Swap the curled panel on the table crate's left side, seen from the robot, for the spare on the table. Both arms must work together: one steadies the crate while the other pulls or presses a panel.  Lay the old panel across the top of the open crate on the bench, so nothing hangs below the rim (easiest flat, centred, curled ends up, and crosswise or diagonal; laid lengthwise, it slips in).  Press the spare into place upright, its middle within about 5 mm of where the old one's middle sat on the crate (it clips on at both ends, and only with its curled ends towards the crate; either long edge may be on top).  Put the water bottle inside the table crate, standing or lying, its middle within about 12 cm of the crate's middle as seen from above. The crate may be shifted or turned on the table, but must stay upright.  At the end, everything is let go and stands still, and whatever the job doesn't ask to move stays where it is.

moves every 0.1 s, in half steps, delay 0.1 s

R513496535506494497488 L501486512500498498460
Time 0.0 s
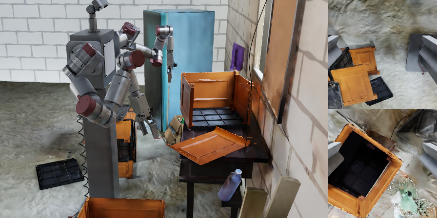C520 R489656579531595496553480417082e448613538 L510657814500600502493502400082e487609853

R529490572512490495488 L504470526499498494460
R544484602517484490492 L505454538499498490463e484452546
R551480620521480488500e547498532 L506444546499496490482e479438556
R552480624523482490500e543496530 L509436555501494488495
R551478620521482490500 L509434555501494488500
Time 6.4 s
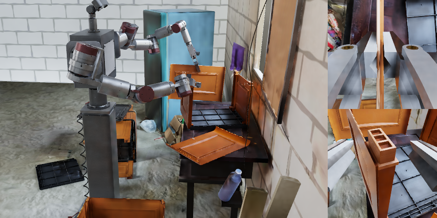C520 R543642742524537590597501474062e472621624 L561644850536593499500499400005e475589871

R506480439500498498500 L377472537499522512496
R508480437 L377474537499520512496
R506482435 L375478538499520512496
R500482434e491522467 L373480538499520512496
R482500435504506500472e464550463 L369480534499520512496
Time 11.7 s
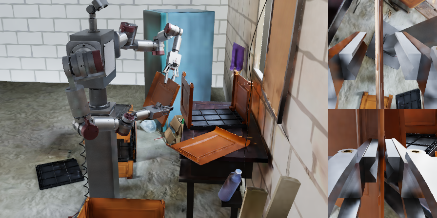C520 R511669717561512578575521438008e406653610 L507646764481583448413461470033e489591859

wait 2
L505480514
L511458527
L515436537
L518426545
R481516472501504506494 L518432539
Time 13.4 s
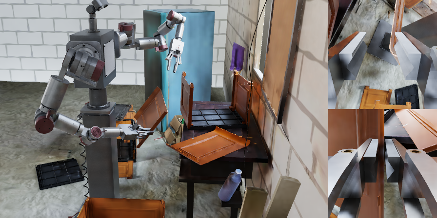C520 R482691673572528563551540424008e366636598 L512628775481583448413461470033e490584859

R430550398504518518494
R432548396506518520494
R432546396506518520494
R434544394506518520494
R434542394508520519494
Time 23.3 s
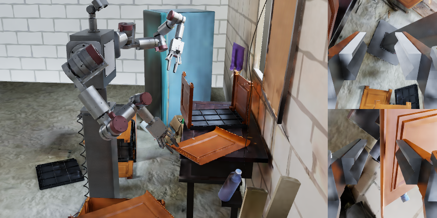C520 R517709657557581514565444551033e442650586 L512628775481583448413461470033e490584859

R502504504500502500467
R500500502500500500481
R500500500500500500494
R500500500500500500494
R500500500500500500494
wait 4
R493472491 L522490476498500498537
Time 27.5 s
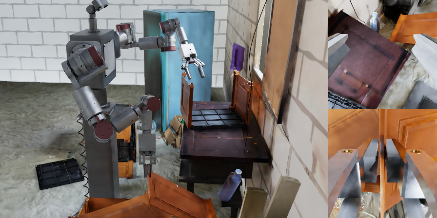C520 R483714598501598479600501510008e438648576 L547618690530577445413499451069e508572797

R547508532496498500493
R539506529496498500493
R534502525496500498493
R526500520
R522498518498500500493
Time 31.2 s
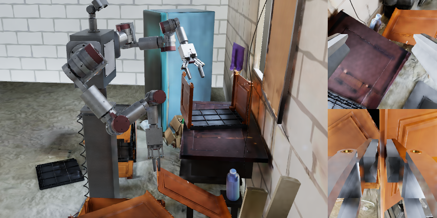C520 R493713607510593465599492507008e447648591 L547618690530577445413499451069e508572797

R493488406472482482493
R510484431472484482493
R517482450472486482493e498498478
R527478471472486482493
R536474481472486484493
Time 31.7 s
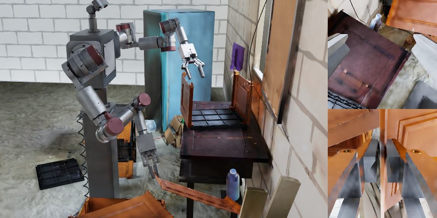C520 R493710587531578445595480525008e440649579 L547618690530577445413499451069e508572797

R539474490474488482493
R542474494474488482493
R542474496474488484493
R542474496474488482493
R540476496476488482493
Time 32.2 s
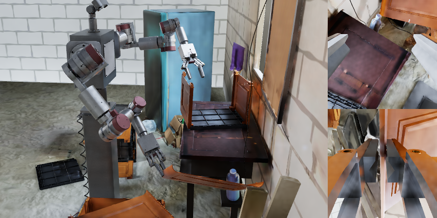C520 R504703584549556433587474542008e442649583 L547618690530577445413499451069e508572797

R536478497477488486493
R520486500487494493493e483508514
R506496501e481508508
hold
hold
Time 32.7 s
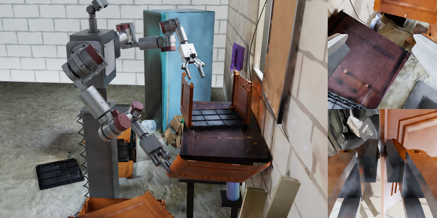C520 R510699584557543430582474551008e441650586 L547618690530577445413499451069e508572797

hold
hold
R498496518
R495494535498502498493
R496494543
R496494545500502498493e487506551
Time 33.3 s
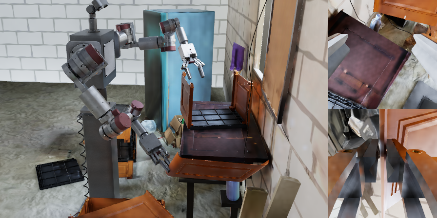C520 R509698588557543429582474550008e441651590 L547618690530577445413499451069e508572797

R491492535e478508542
R481496530
R478496520500500502493
R479494514
R479494508
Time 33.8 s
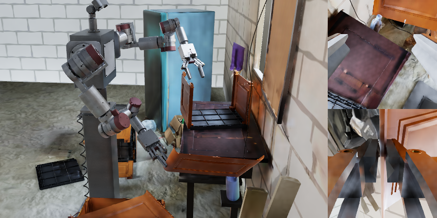C520 R506696595556542428583474549008e438652598 L547618690530577445413499451069e508572797

R476496506500500502493e471508509
R476496506e467508509
R474498506500500502493
R486500503
hold
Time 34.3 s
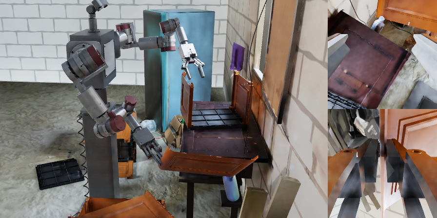C520 R500695596555543428583475549008e433653600 L547618690530577445413499451069e508572797

hold
hold
R490500505
R483500510
R481500510
R481500510
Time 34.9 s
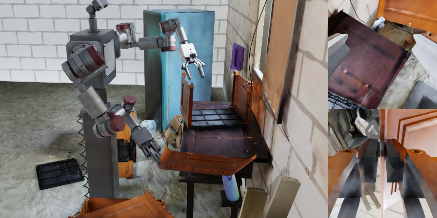C520 R498695597555542428583475549008e432653600 L547618690530577445413499451069e508572797

R491498489e471506493
R499494466e471506473
R497462462
R499428468
R512420495511504493493
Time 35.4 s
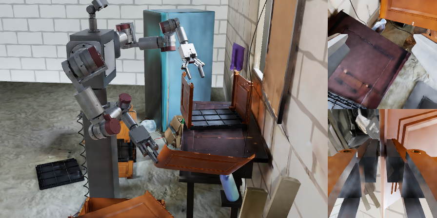C520 R496689593556543429583476551008e428654598 L547618690530577445413499451069e508572797

R522422518521508488493
R533452551533512485493e505496554
R541480575544514480493e492496571
R536490585547512482493
R536486585545512482493
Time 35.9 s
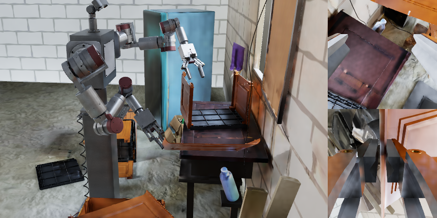C520 R503676603555555437583453532008e432652606 L547618690530577445413499451069e508572797

R538482585545514482493
R538480585545512482493
R536478587545512482493 L507504493488494505465
R536478587545512484493 L515508485479486510465
R536474589545512484493 L521516486471480515476
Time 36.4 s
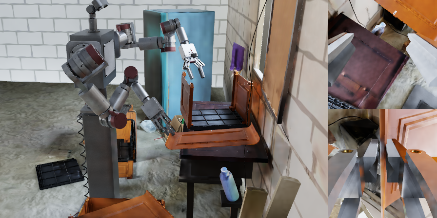C520 R513672625559568455574433496008e436648619 L548618689531575441415494448050e509575799

R536472587545512484493e537476527 L525516484463476515494
R536470587545512486493e546476516 L527522485463474517500
R540466585543510486493 L525526488463476517500
R538466585543512484493 L523532486463476517500
R534468585545512486493e527482512 L523540484463476517500
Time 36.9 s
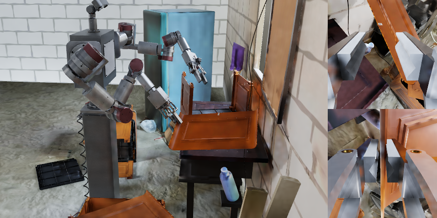C520 R523664648565573477560433457008e443643627 L555621683536557426432461437035e507592807

R532470581543510488493e536484499 L518554476463476517500
R537468573537508487493 L516566472466478519500
R530474560531508489493 L505568471471482517500
R521480550525506492493e522492496 L502566474475484514500
R509490527512502495493e525494488 L497542484487492509500
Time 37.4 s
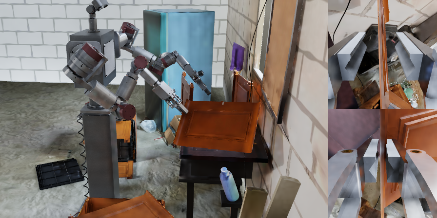C520 R531657668571570497546449427008e446640630 L560633677546538419454432442035e499616807

R506494503 L493518495
hold
hold
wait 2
L512506479500500498500
L524512460502502498500
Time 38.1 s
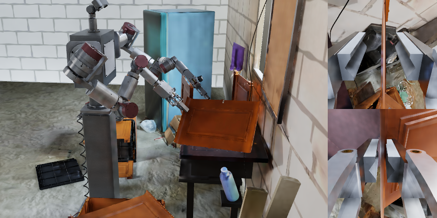C520 R531657670572569498546450426008e449639629 L560638675547537419458429444035e495621804

L525512449
L527510447500502498500
L525514447
L523514450
L521514450
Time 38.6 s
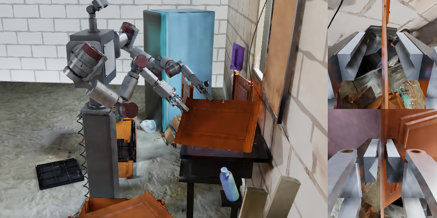C520 R531657670572569498546450426008e449639629 L568643663546537419456430443035e496616792

L521514450
L511506469500500500466
L501496488500500500466
L498498498500500500479
hold
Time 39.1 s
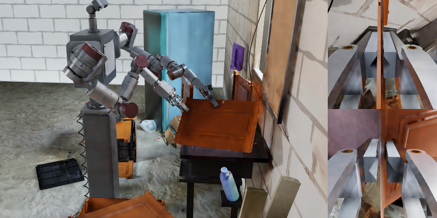C520 R531656670572569498546450426008e449639629 L572645656546536419456430443005e495611782

hold
hold
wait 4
R500502498500500500527
R500502498500500500527
R500500500500500502521
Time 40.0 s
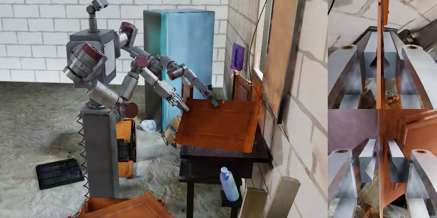C520 R532656670573569498546450426022e449639629 L572645656546537419456431443005e495611782

R500500500500500500505
hold
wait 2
R471480493
R444460483
R439464466504504502540e521496488 L517490531509506489496
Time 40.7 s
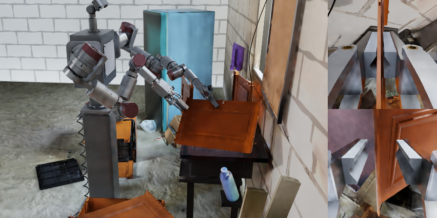C520 R528653668573568498545450427034e449639628 L572646656546537420456431443005e496611783

R443472451510508503540e526498476 L534482563518510480496
R481506419514512503536 L553474598524510476496
R507544397520518504518 L557468615527512471496
R511564382521522506507 L558468625528510473496
R509566385519524506500 L556468625528508475496
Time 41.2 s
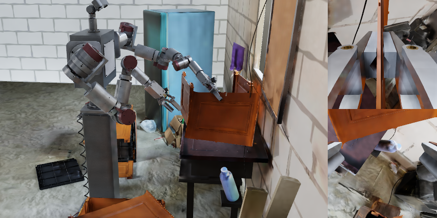C520 R521654650571571500538462416082e447644617 L580641676545543422436455438005e504601799

R510568387519526506500 L548470628528506479496
R512570388519524506500e449526400 L540472629528506481496
R516576392521524506500e442518399 L534474629527506483496
R522578393521524506500 L528478630525504488496
R528586407525522506500 L520482631523504490496
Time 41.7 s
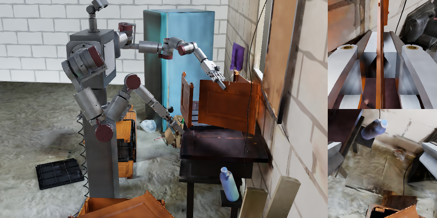C520 R526671622568574500519483403082e434651593 L590635709548555432425486436005e507588821

R537592418528522503500 L512484631521504490496
R546600437532524503500 L504488634520502494496
R554602457534524503500 L500492635518502496496
R567596486534524501500 L492494631516500499496
R579590505534526499500 L486496632514498501496
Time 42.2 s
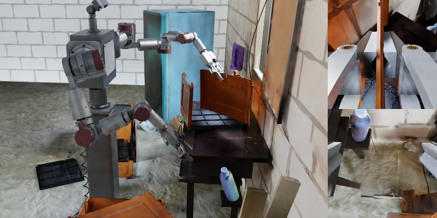C520 R539696606566574507497512401082e423652584 L590632743549564441421503439005e502583840

R584566534532524499500 L482496632512498499496
R585548554528520499500 L478498631510496501496
R584522563522514498500e568488544 L474500631510492503496
R576508561516512499500 L470500629508490503496
R569502556512510499500 L466500630506488501496
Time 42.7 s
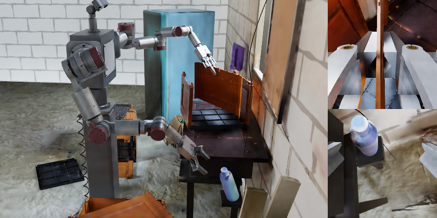C520 R560711615568572512478537410082e435650594 L584631777549571450423509437005e489581859

R563500556512508499500 L462500628504484504496
R537496533508504497500 L458500628504482504496e425502557
R513494511 L455498625504478502496
L449504625504474504496
L445500626504470504496
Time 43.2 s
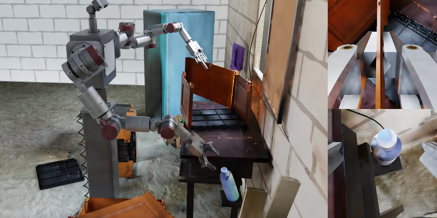C520 R570711624570570514474543413082e444647601 L573630809555574461434510426005e470579874

L443498624502464502496
L441500622502460500496
L448506607500454500496
L455510595498452500496
L476522568498454498496
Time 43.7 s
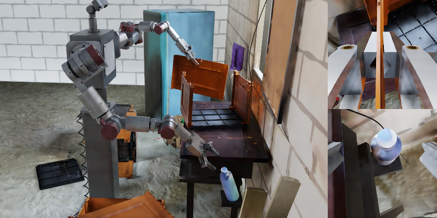C520 R570711624570570514474543413082e444647601 L559630838565574483467507406005e447572882

L498532548496454496496
L538552521491462493496
L573568503487464489496
L575564489489478489496
L571552481491490487496
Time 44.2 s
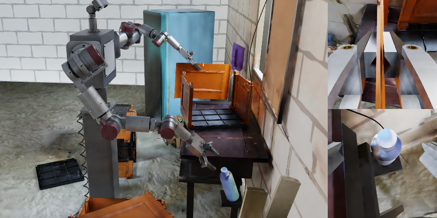C520 R570711624570570514474543413082e444647601 L567642846572569503508496400005e450572881

L539530488495496492496
L507510493
hold
hold
hold
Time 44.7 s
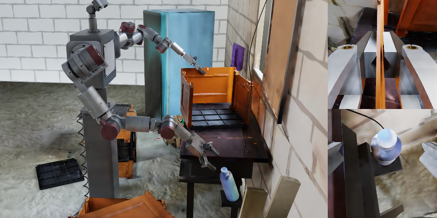C520 R570711624570570514474543413082e445647601 L574648845575566504511493401005e458575879

R510520501498498502500 L506498473
R522542504496496502500 L511494447
R530536503 L512494437
R530530503 L509496443498500498496
R528524503 L507498447
R529520505 L506500453
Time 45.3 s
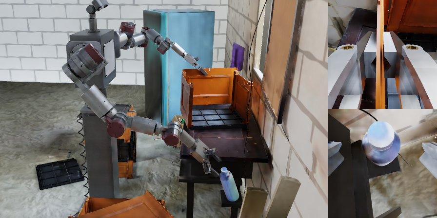C520 R575721625568572514475541412082e452643601 L576647833575566504512492401005e466579876

R529520505 L505500445500504500496
R528518503 L506500437500508500496
R528518503 L508498431500508500496
R529518505 L506498429500508500496
R520504502 L505498427498510500496
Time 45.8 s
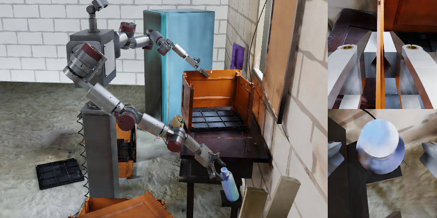C520 R581728626568572514476540411082e463636602 L577647819575566502508494401005e476582871

R512492499504506500500 L506500429498510500496e533526471
R502498500500500500460 L506500429500508500496e535530469
R500500500500500500460 L501506428500508502496
R500500500500500500460 L505502427498510500496
R500500500500500500460 L507500427498510500496
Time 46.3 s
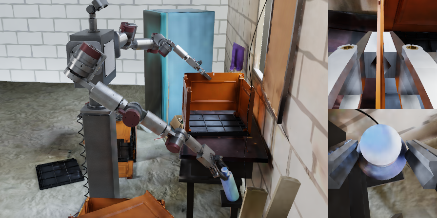C520 R583728626569571514475541412053e467632603 L579647801575566496500493400005e485587863

R500500500500500500460 L506500429500510500496
R500500500500500500460 L506498429500510500496
R500500500500500500460 L504498433498508500496
L502498436498506500496e526518459
L499500446e523520462
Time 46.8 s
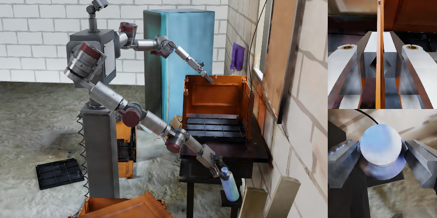C520 R583728626569571514475541412052e467632603 L581647784574566490492493401005e493589853

L496502454
L494500460
L495500462
L500500504
L504498546
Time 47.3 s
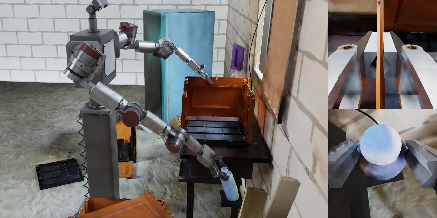C520 R583728626569571514475541412052e467632603 L580647774574566488491492401005e497592847

L502506564
L500512564
L490530545
L480544526
L485530511
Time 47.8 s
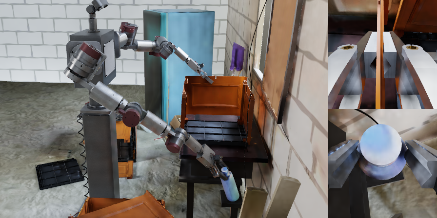C520 R583728626569571514475541412052e467632603 L579650785575565488491491401005e490592856

L497510506
hold
Le498510500
Le498510500
L498504500
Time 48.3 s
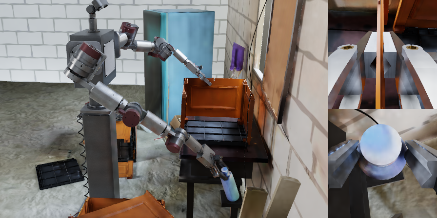C520 R583728626569571514475541412052e467632603 L578652786574566487490492401005e489593857

hold
hold
hold
hold
hold
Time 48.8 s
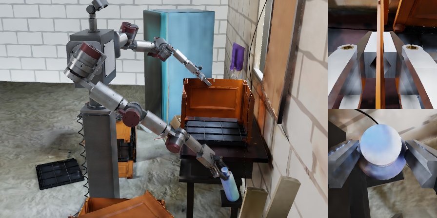C520 R583728626569571514475541412052e467633603 L577653786574566487491492401005e489594857

R498492496
R495482492
R491470485
R490458479
R490450475
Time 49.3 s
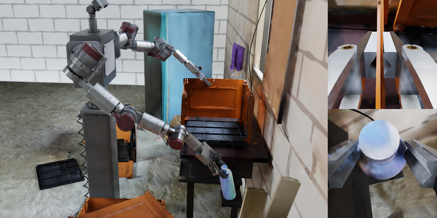C520 R582724625568572514475541412051e461637601 L577653786574566487491492401005e489594857

R490446475
R491442473
R491440473
R491432473
R490426475
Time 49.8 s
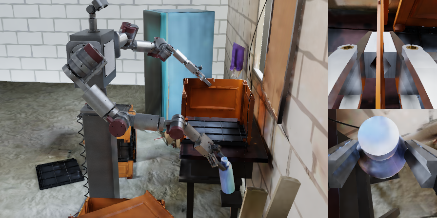C520 R579708619568572514475541412051e455642598 L577653786574566487491492401005e489594857

R490420477
R488414479
R488404481500498498490
R488400483e514492473
R489398487502498498490
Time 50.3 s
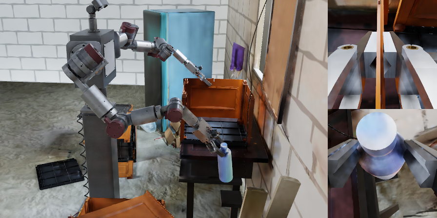C520 R575686613568572515476541412050e455642594 L577653786574566487491492401005e489594857

R489396485
R489396485500498498490
R491394487500496496490
R493396507502494496490
R492400525502492498490
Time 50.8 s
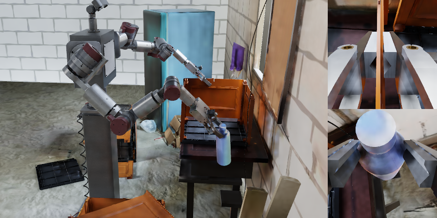C520 R571660611567572517479541411049e462637590 L577653786574566487491492401005e489594857

R498426560502490498490
R502452586500488498490
R501478602500484498490
R506492606502484498490
R504500606502486500490
